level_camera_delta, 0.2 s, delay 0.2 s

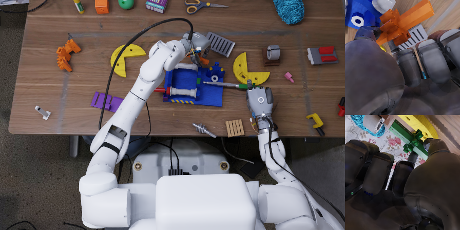R 316 1230 496, 7 71 70, -10 70 -70, 17, tips -54 -155 227, -53 -179 227, -25 -142 130, -7 -150 124, 12 -154 121. L 120 1153 581, 6 99 -8, 34 5 94, 17, tips -51 152 224, -52 178 226, -20 146 129, -1 148 123, 18 153 118. Camera 1279, 0 96 29, 100 0 0

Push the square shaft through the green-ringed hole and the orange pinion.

R495501501501500500483t500500500 L500500500500500500483i500500500
